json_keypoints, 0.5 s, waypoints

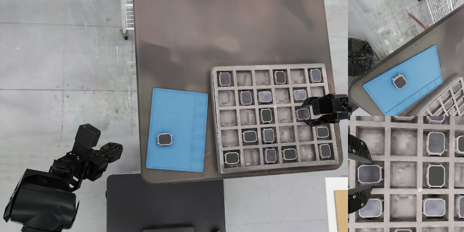R 402 -430 -117, -1 14 -99, 100 8 1, 44. L 294 228 -84, 28 -52 -81, -56 -77 30, 0. Camera 281 190 843, 12 -15 -98, -2 -99 14
{"right": {"points": [402.8, -447.4, 1.6, 370.1, -432.8, -117.4, 434.0, -427.9, -117.0]}, "left": {"points": [260.4, 289.6, 13.5, 288.0, 220.1, -80.9, 299.2, 235.5, -86.8]}}

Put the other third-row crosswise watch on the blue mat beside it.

{"right": {"points": [402.3, -449.3, 2.5, 377.5, -434.4, -116.4, 425.1, -430.7, -116.3]}, "left": {"points": [260.3, 289.5, 13.5, 287.9, 220.0, -80.9, 299.2, 235.4, -86.9]}}
